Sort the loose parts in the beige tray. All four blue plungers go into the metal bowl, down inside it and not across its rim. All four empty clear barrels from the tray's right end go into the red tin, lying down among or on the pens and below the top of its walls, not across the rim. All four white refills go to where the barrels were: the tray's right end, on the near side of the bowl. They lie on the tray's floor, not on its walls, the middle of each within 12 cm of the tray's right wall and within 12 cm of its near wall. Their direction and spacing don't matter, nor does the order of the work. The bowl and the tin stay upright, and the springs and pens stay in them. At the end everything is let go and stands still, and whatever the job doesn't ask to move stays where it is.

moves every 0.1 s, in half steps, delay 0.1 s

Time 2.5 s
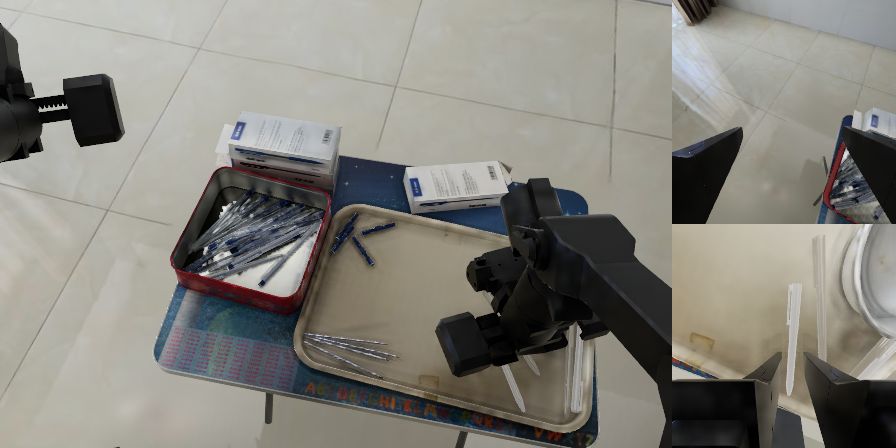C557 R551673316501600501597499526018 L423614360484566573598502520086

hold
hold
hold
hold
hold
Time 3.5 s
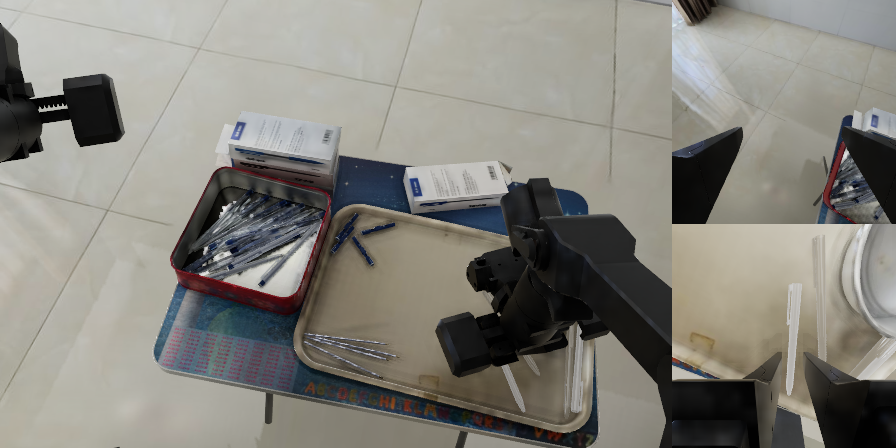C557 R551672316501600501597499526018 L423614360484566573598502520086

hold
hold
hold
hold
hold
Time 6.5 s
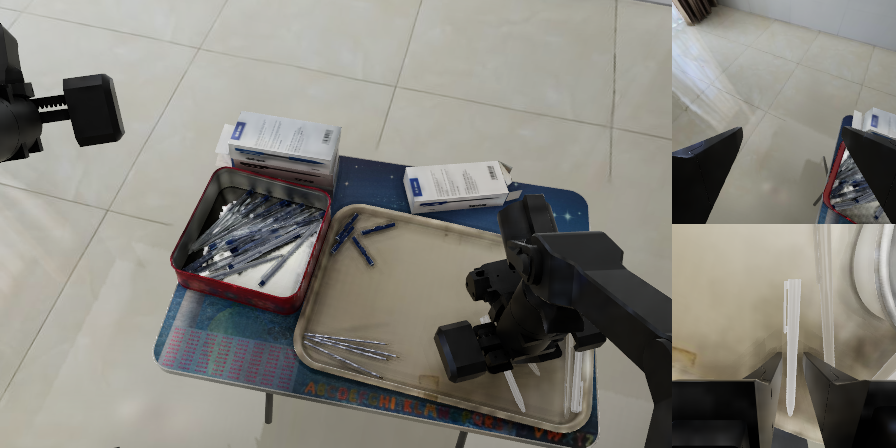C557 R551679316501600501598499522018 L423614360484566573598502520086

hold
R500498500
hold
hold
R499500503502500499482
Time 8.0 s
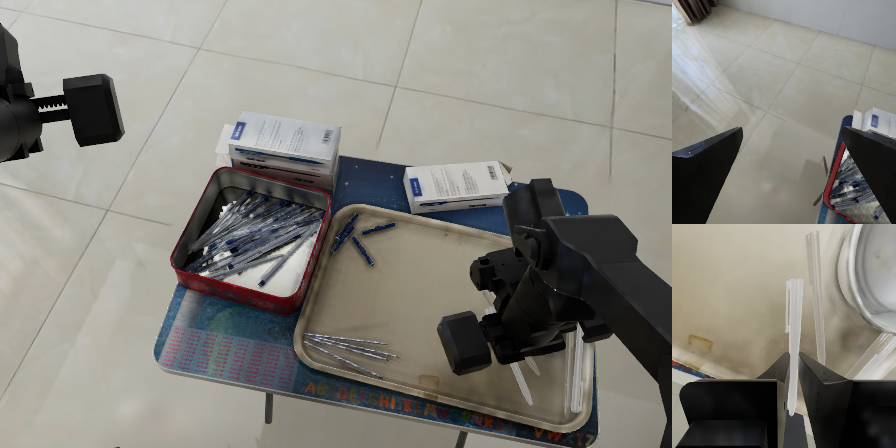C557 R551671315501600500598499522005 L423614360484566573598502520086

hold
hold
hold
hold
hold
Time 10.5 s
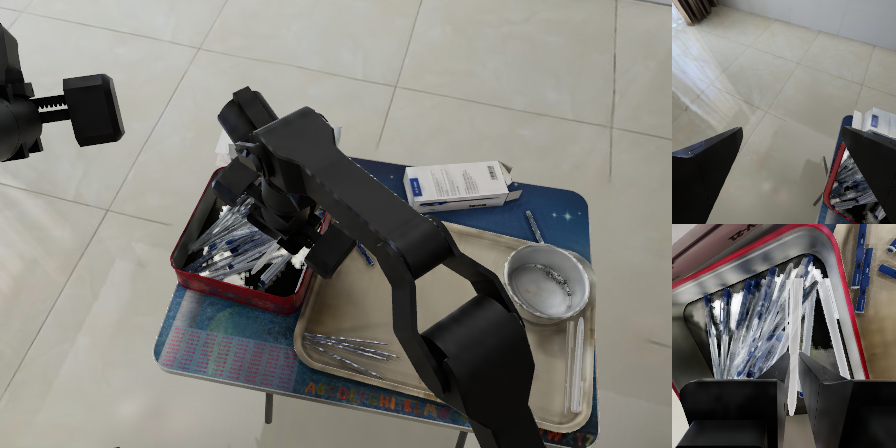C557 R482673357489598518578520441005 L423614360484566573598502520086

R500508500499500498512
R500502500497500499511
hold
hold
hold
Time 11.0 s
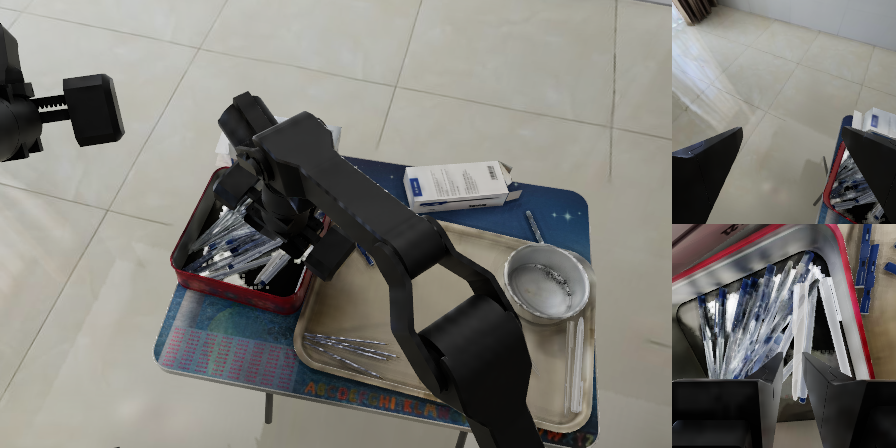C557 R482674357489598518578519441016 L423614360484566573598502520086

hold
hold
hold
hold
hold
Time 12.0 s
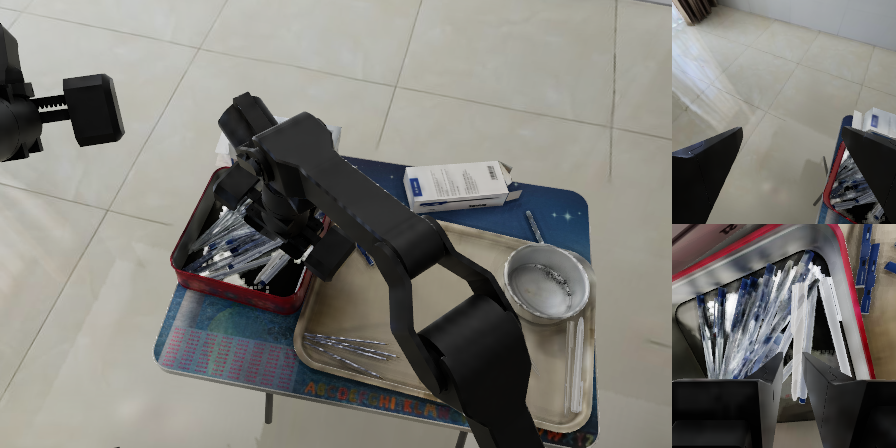C557 R482674357489598517578519441016 L423614360484566573598502520086

hold
hold
hold
hold
hold
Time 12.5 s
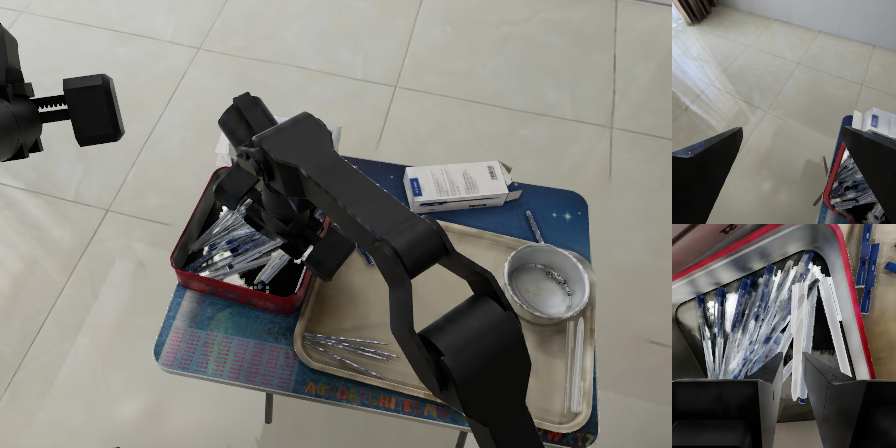C557 R482674357489598517578519441016 L423614360484566573598502520086

hold
hold
hold
hold
hold
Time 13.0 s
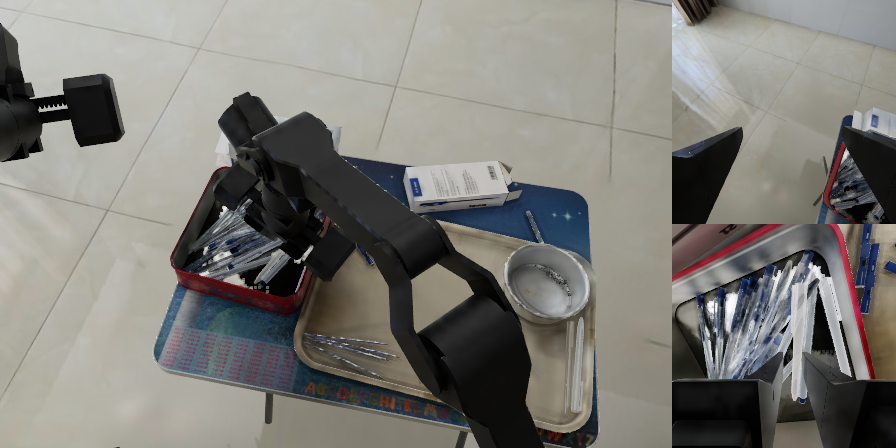C557 R482674357489598517578519441016 L423614360484566573598502520086

hold
R502482499
R500462500
R525450499500476496500
R547448498499454491500
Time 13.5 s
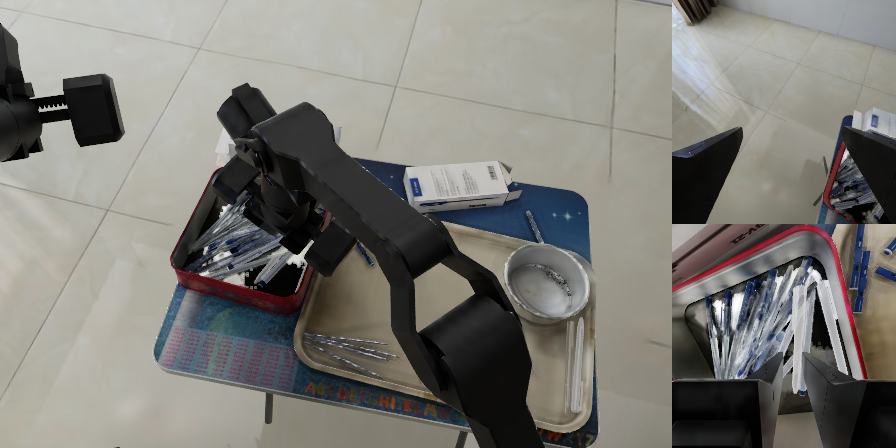C557 R483669357489598517580519443016 L423614360484566573598502520086

R564468498496434486500
R564488498495428484500
R561500497495424484500
R559502498496426486500
R559508498495426484500
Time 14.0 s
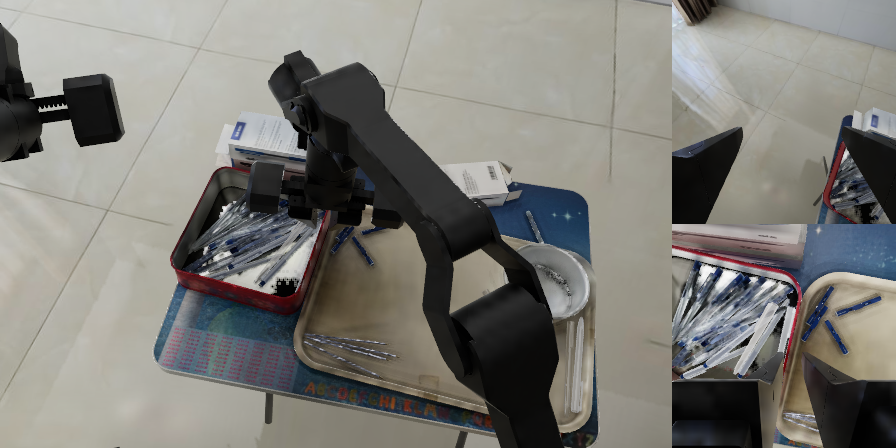C557 R499664357493600507600507502016 L423614360484566573598502520086

R562512499495426484500
R551532501496436486500
R539548500498450489500
R521548500499474494500
R507534500499492498500
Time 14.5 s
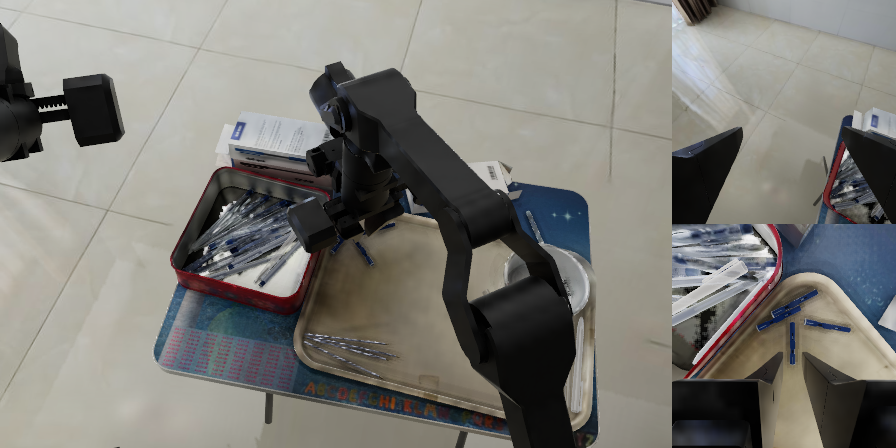C557 R509671356500600502588499547016 L423614360484566573598502520086

R501516502
R500506500
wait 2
R500502500
R500508500
R499510498
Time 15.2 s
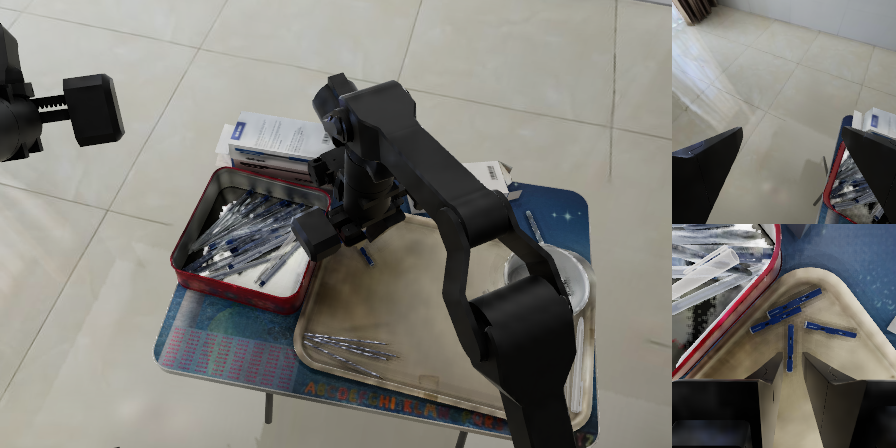C557 R509674357500600501588499548016 L423614360484566573598502520086

R499510498
R499510498
R500508500
R500510500
R500510500
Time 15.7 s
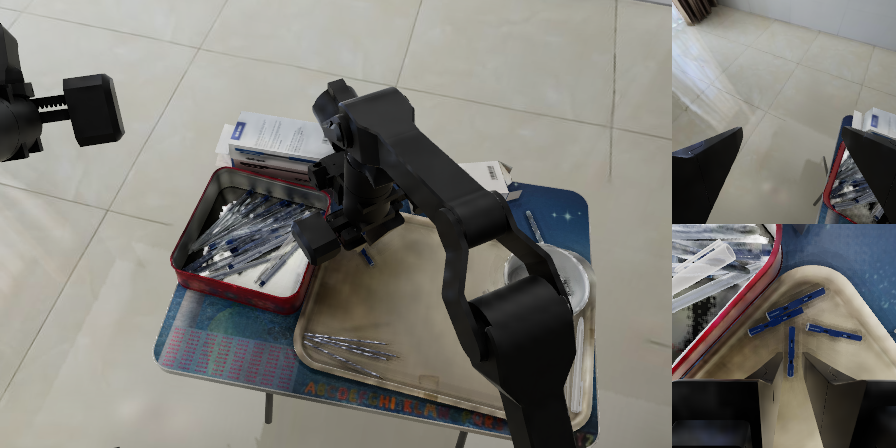C557 R509676356500600501587499548016 L423614360484566573598502520086

R500506500
R501508497
R499510498
R500506500
R500506500
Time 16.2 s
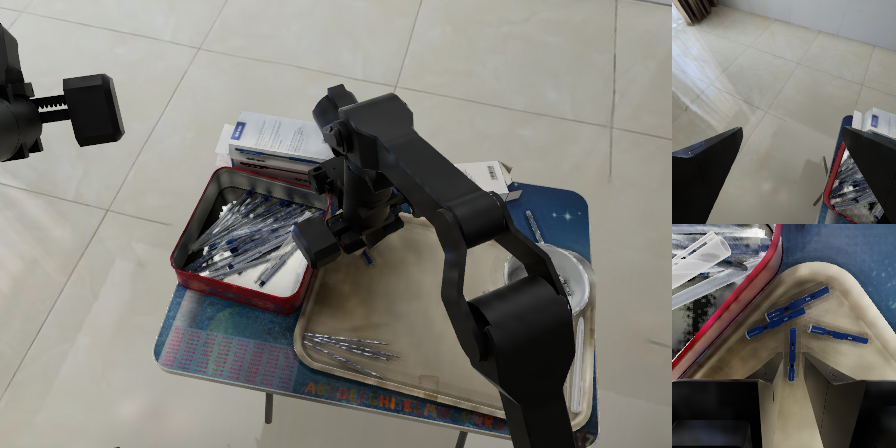C557 R509678356500600501587499549016 L423614360484566573598502520086

R500508500
R500510500
R500508500
R500510500
R500510500
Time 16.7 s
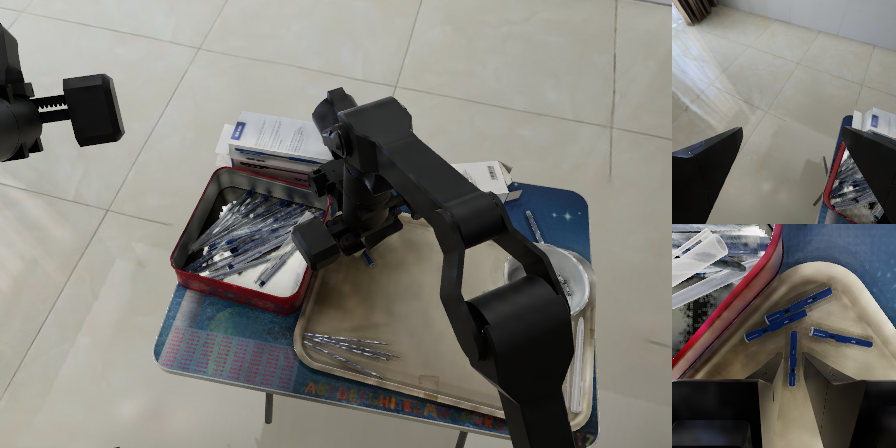C557 R509679356500600502587499549016 L423614360484566573598502520086

R500500500
hold
hold
hold
hold
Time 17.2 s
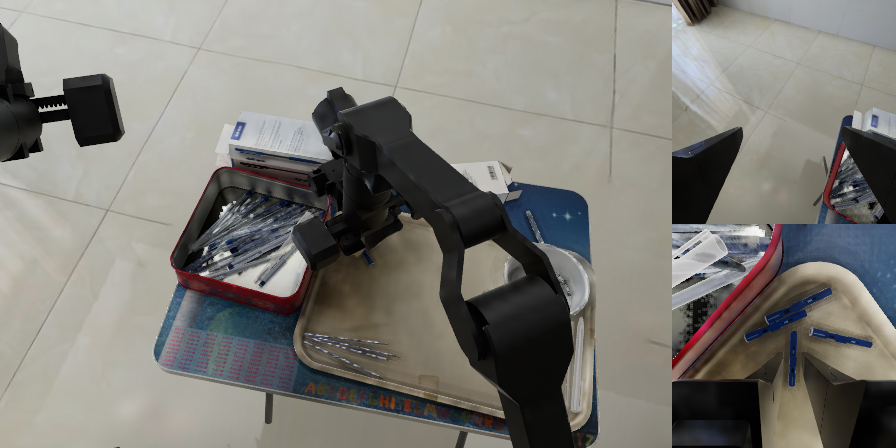C557 R509679357500600501587499549016 L423614360484566573598502520086

R500500500500500500484
R500500500500500500484
hold
hold
hold
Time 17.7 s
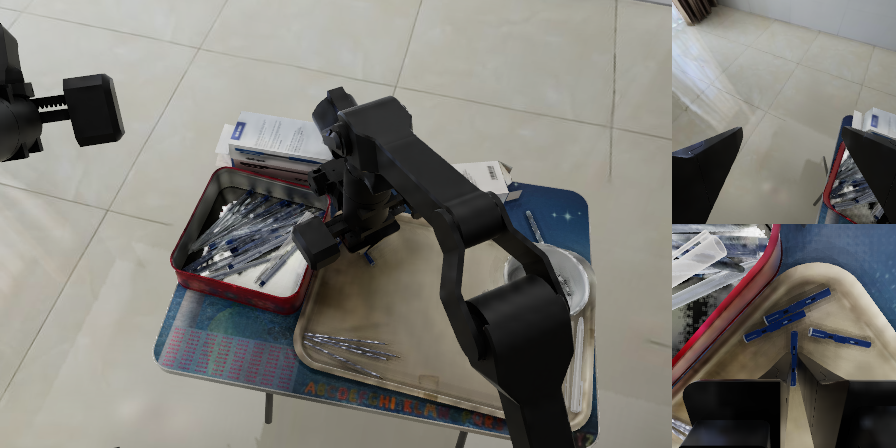C557 R509679357500600502587499548003 L423614360484566573598502520086

hold
R502486499
R501472497
R499458498
R499454498
R500470500
R500488500
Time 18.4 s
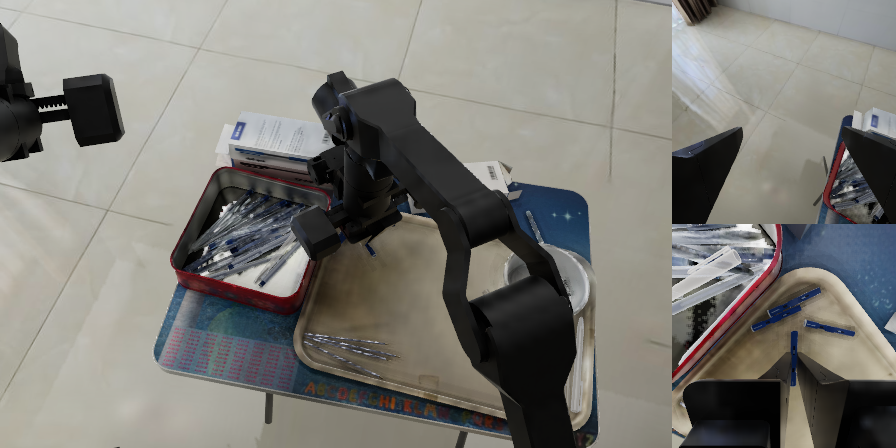C557 R509672356500600502587499548003 L423614360484566573598502520086

hold
hold
R506482499
R516466495
R554462485
R586466476502502499497
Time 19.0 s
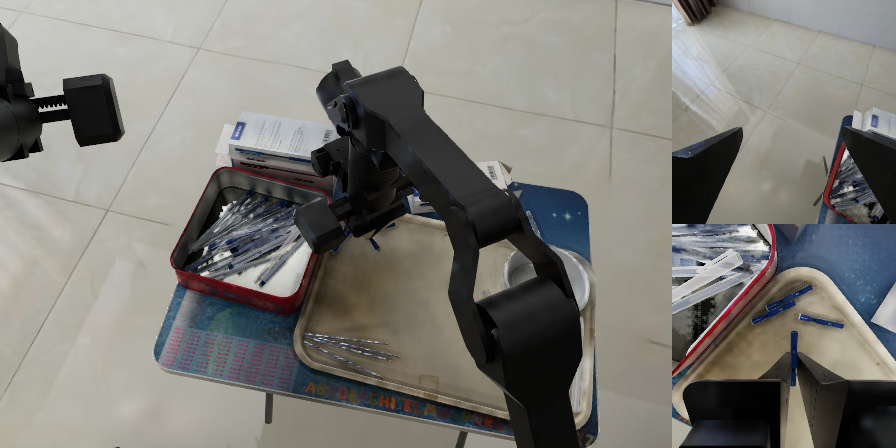C557 R512668356500600502588499548003 L423614360484566573598502520086

R612480470500506500497
R617488467500508500497
R623496466500510500497
R623500466500510500497
R623500466500510500497
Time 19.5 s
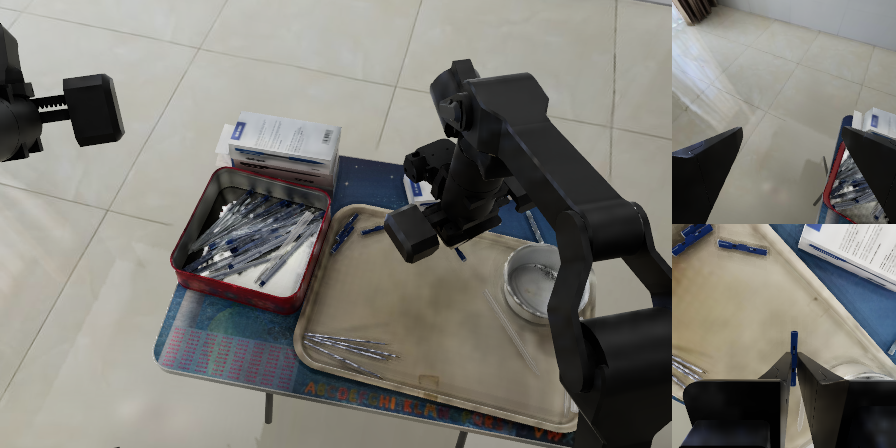C557 R543664347500600501591499542003 L423614360484566573598502520086

R622500467500508500497
R614512469500508500497
R604522472499506498497
R564546484
R531560494
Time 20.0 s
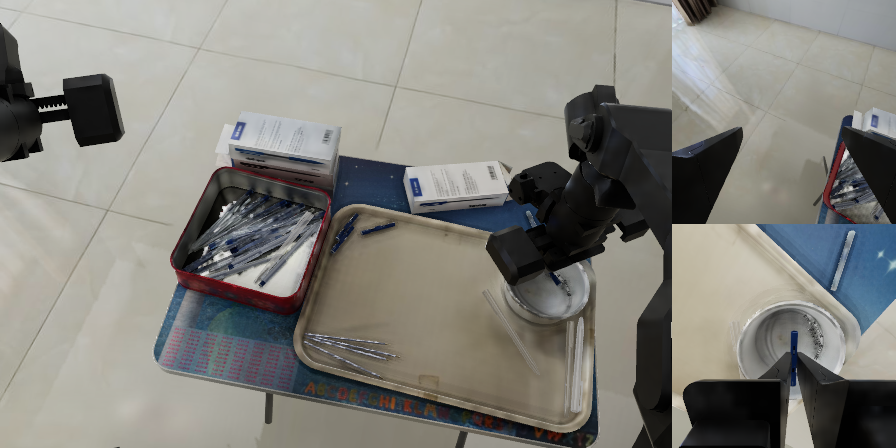C557 R570668340500600501593499536003 L423614360484566573598502520086

R506554499
R500538500
R498516501503500501514
R497506499500500500514
R500500500500500500513
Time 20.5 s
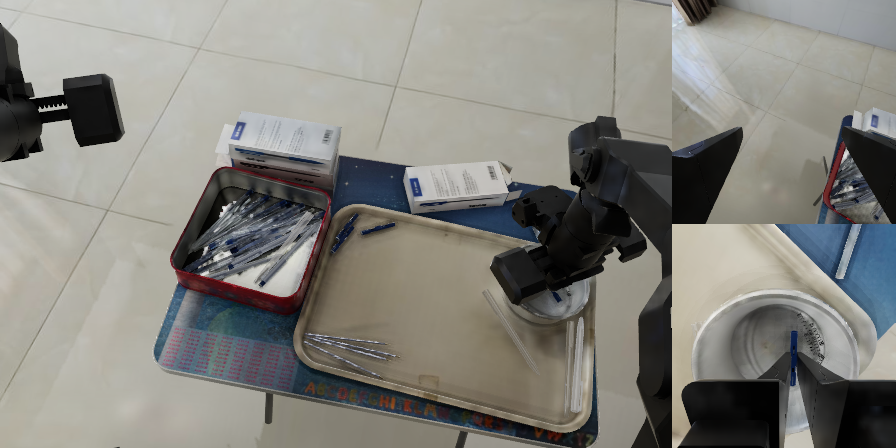C557 R570677340500600501593499536020 L423614360484566573598502520086

hold
hold
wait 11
R500480500
R499460498
R484438477508500502500
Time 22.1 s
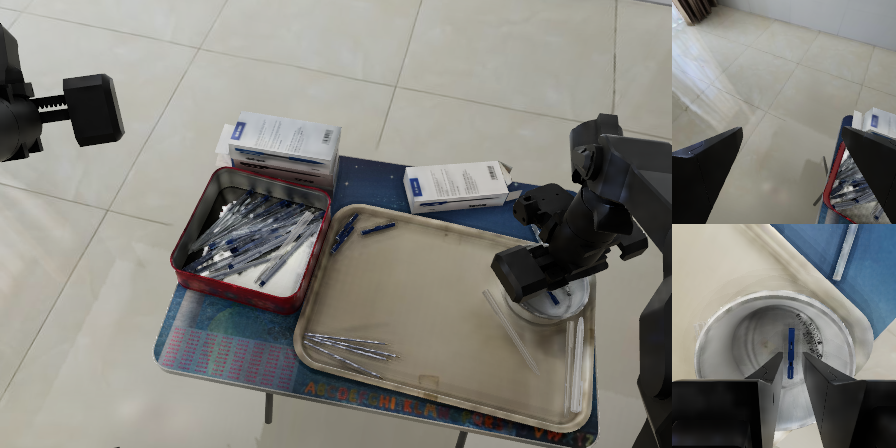C557 R570673340500600501593499536016 L423614360484566573598502520086

R468430456514500504500
R448460430517500506500
R438494413520500507500
R449532428516500507500
R467548454512500505500
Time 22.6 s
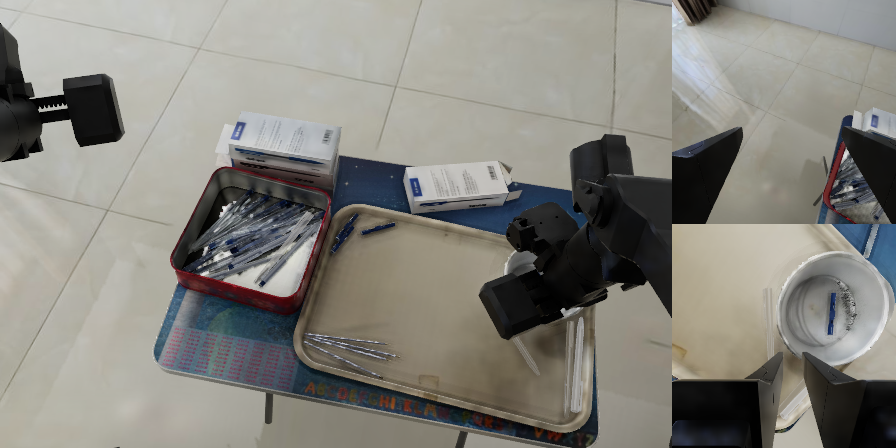C557 R559666324496599515593499536016 L423614360484566573598502520086

R485546481
R494536494
R501518502
R500506500
hold
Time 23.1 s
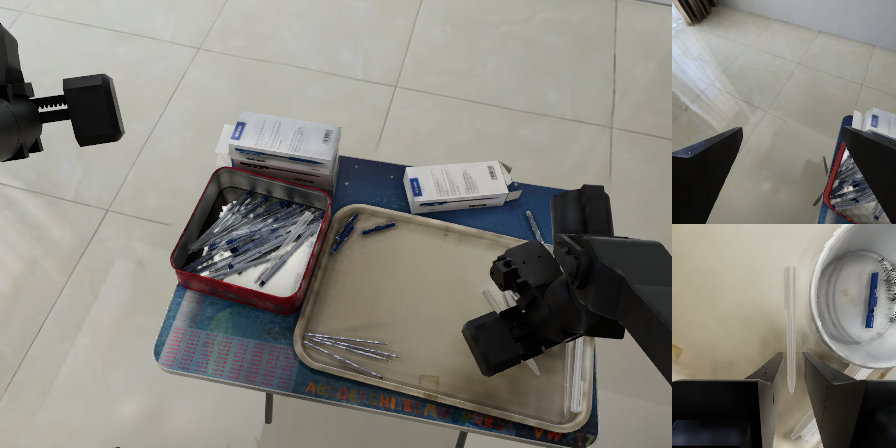C557 R557674322495598518593498536016 L423614360484566573598502520086

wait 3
R501512502
R499528503497500499500
R498530501
R499524498
R499514498
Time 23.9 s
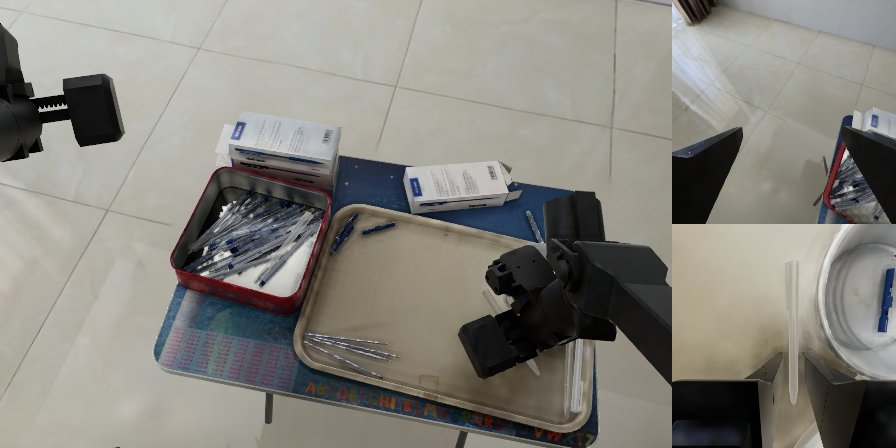C557 R557678322495598517593499536016 L423614360484566573598502520086

R499506498
hold
hold
R500502500500500500484
R500502500500500500484
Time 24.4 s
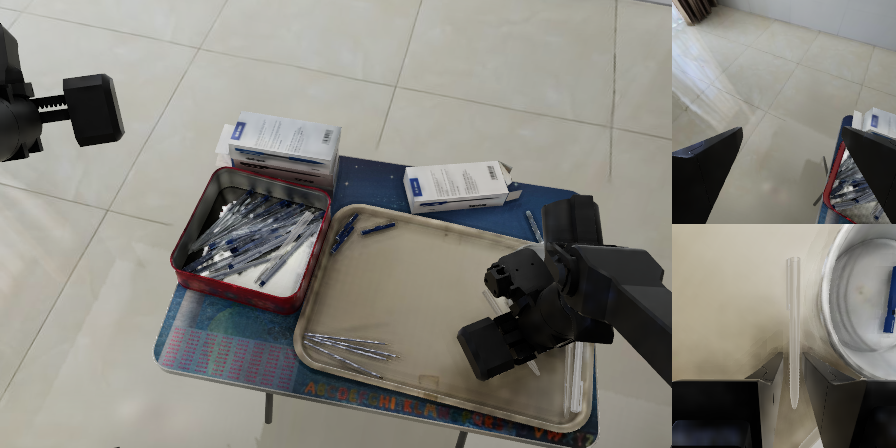C557 R556679322495598517593499536006 L423614360484566573598502520086

R502502499500500500494
R501500497500500500495
R499502498498500501495
R500486500
R501470497
R500458500
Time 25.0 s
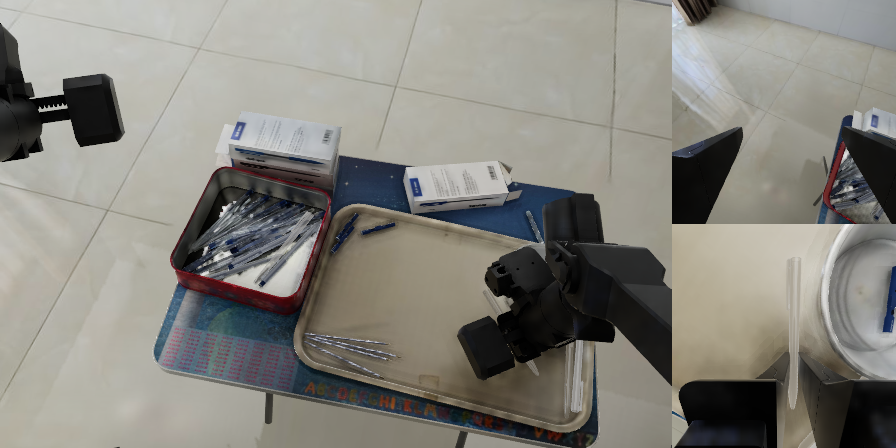C557 R557678322494599516593500536005 L423614360484566573598502520086

R500458500
R500474500
R499490503
hold
hold
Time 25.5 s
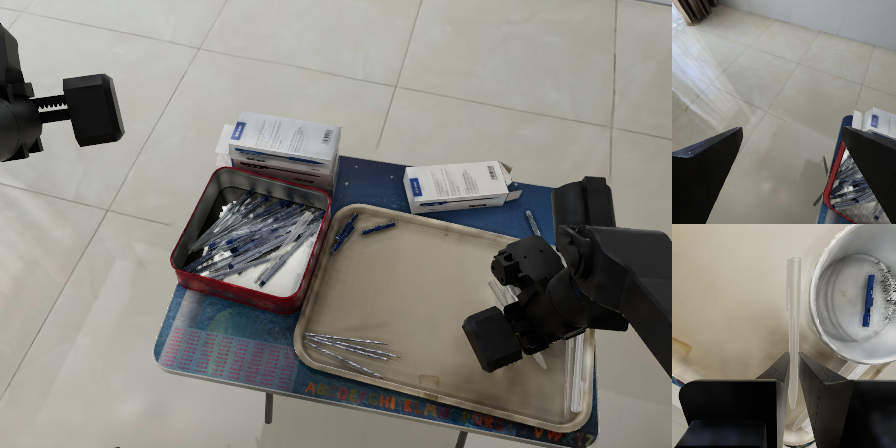C557 R557671322494599516593500536005 L423614360484566573598502520086

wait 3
R500480500
R501460497
R473442509501510502495
R448436518499518503495
R411454533497532506495
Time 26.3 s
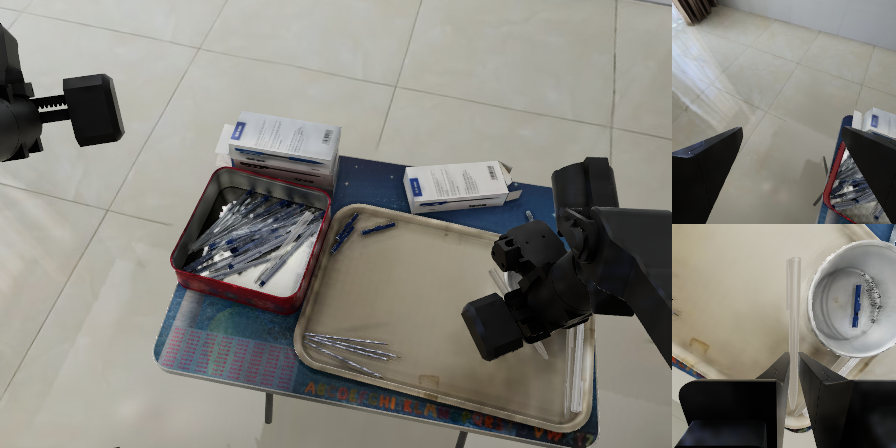C557 R552661324495599516595500530005 L423614360484566573598502520086

R390480542495538507495
R377496548494544510495
R382496547494548510495
R382496547494552510495
R379496547494552510495
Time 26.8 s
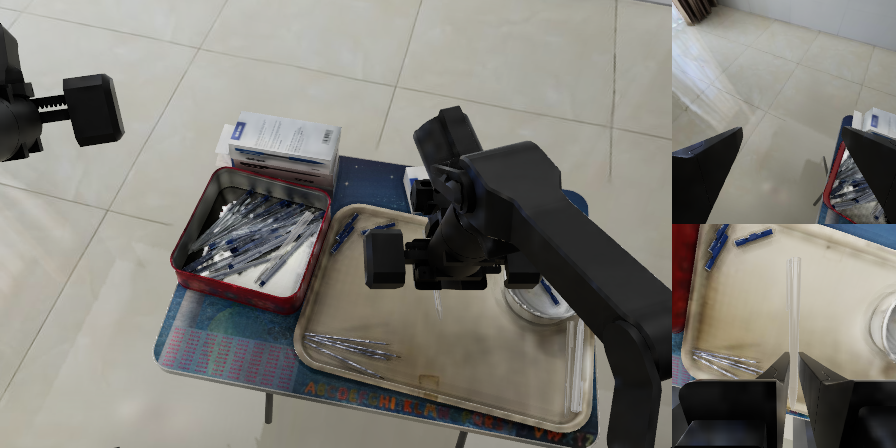C557 R526659334494599514600507497005 L423614360484566573598502520086

R379498547494550510495
R379496547494548510495
R380496548495542507495
R379496547495538507495
R394516540497528506495
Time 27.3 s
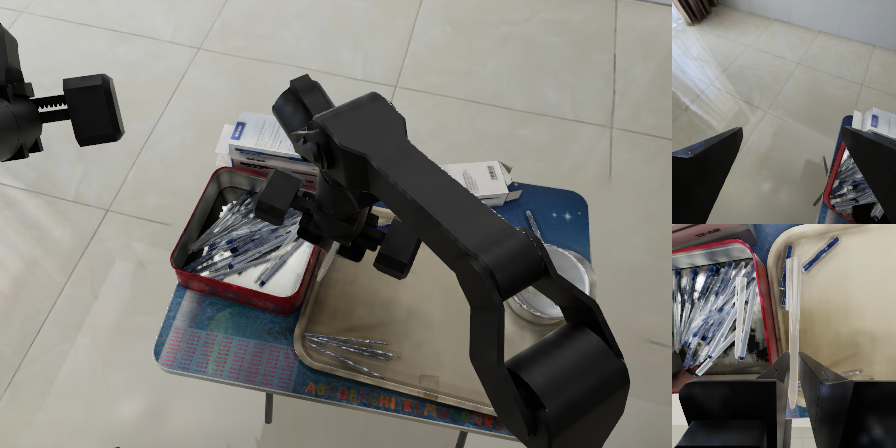C557 R493659347493599512588512454005 L423614360484566573598502520086

R410534536498518504495
R452558521498508501495
R483566507
R499556503
R499538503
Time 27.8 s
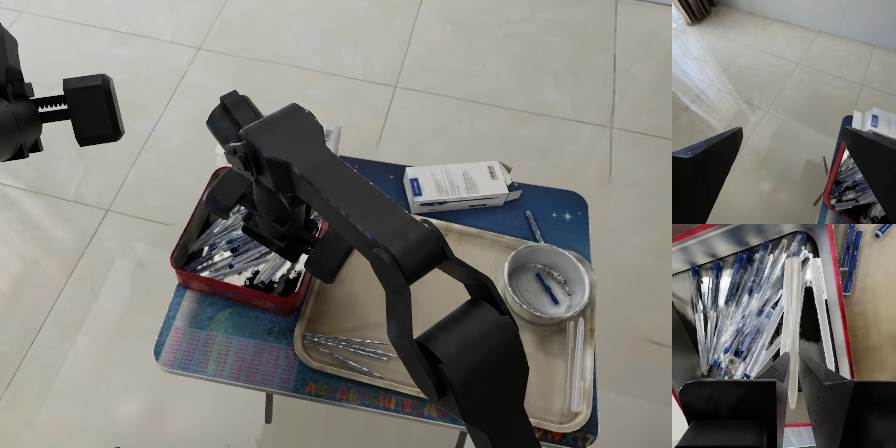C557 R482672352492599511583513446005 L423614360484566573598502520086

R498516501500500500514
R499504498500500500512
R499498498500498500511
hold
hold
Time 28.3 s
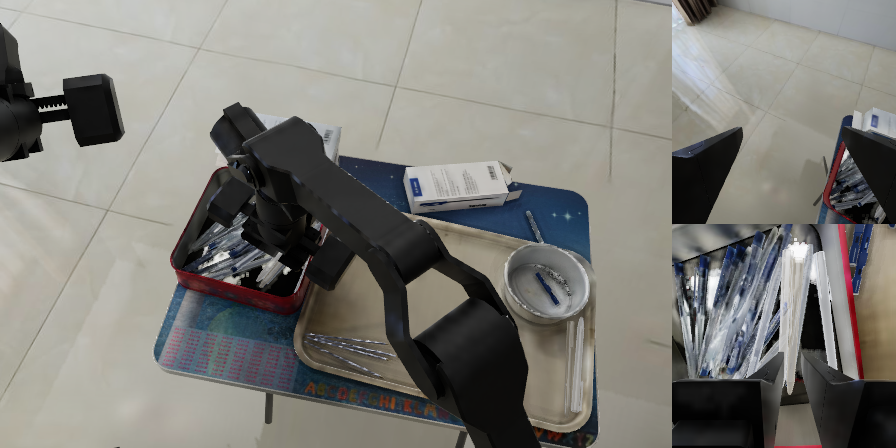C557 R482674352492599511584513447016 L423614360484566573598502520086

hold
hold
hold
hold
hold
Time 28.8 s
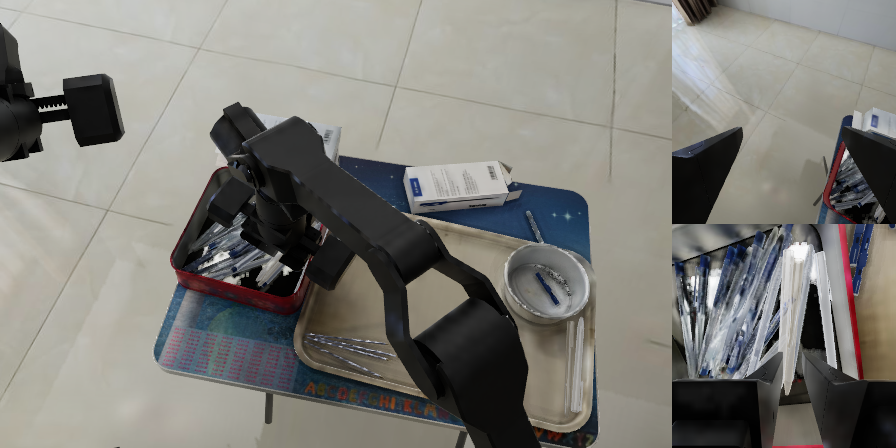C557 R482674352492599511584512447016 L423614360484566573598502520086

hold
hold
hold
hold
hold
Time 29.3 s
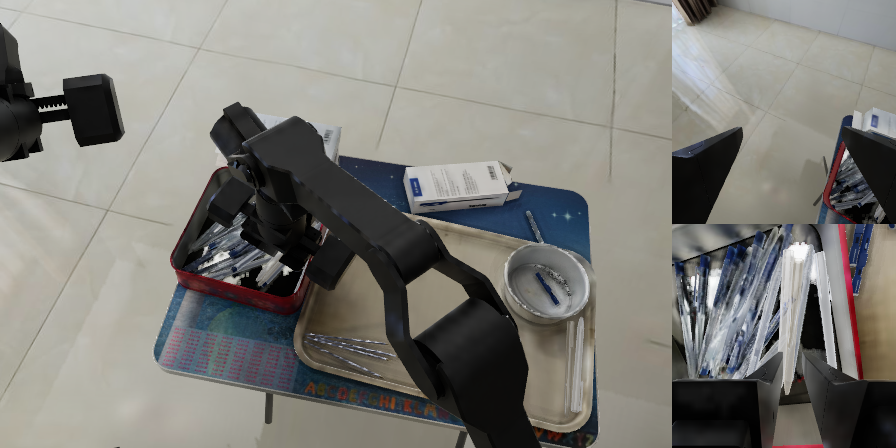C557 R482674352492599511584512447016 L423614360484566573598502520086

hold
hold
hold
hold
hold
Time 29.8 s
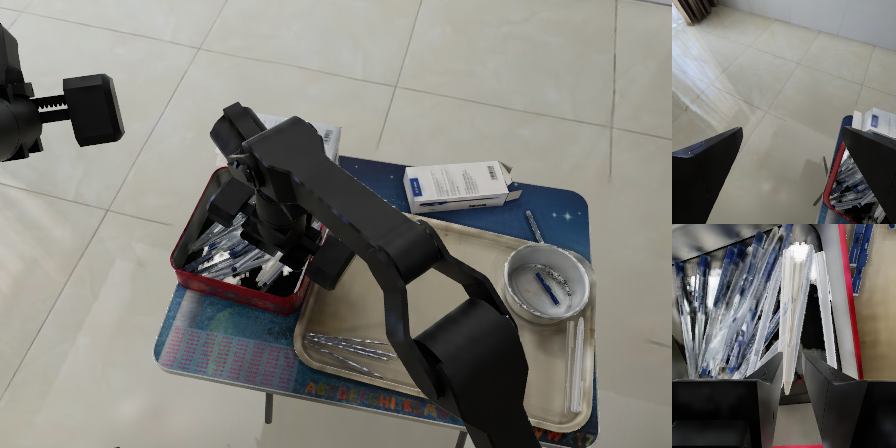C557 R482674352492599511584512447016 L423614360484566573598502520086

hold
hold
R500480500
R500462500
R536448514498516501500
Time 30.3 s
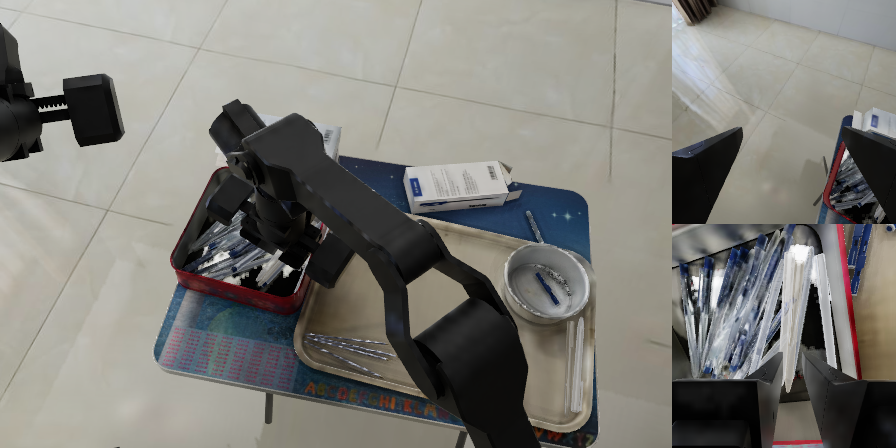C557 R482672352492599511584512447016 L423614360484566573598502520086

R572450525494532501500
R601470539488558500500
R607490542486572499500
R609506541484576500500
R606510540487570501500
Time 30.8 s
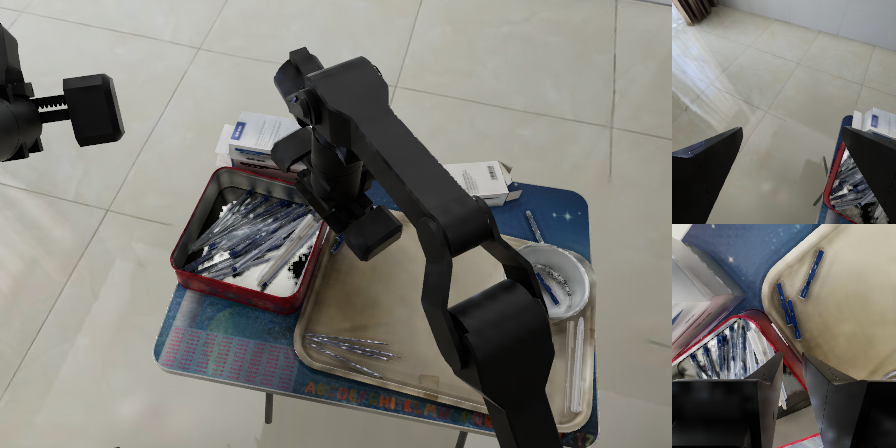C557 R505664360497600505549506413016 L423614360484566573598502520086

R578530531491550501500
R551548521493530500500
R519548510496512500500
R507538505
R500518500
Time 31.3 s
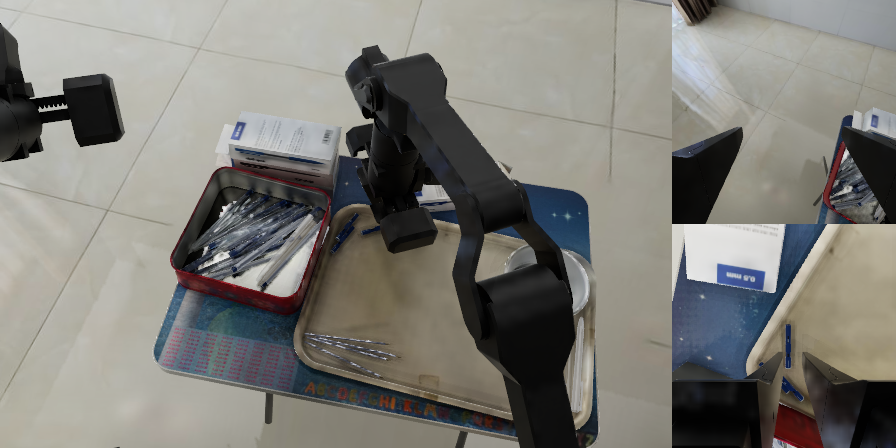C557 R517673365498600501526501403016 L423614360484566573598502520086

R499506498
hold
hold
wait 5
R499514503501502502500
R495528507500502504500
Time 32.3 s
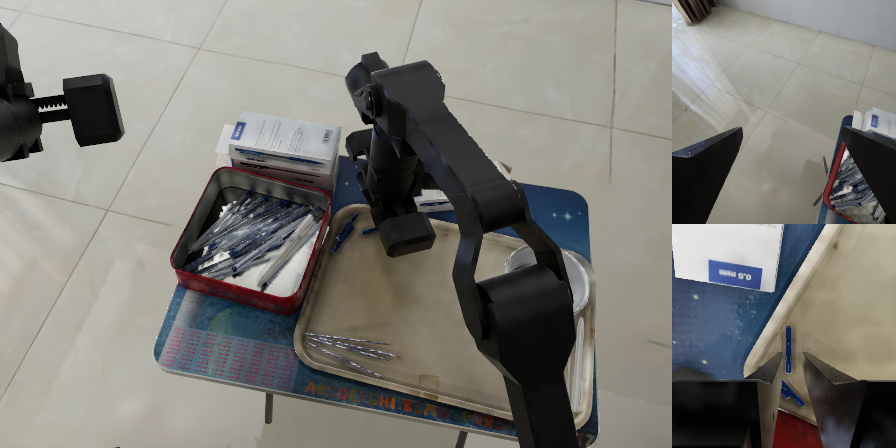C557 R517675365498600501526502403016 L423614360484566573598502520086

R496530505
R498524501
R500514500
R499506498
hold
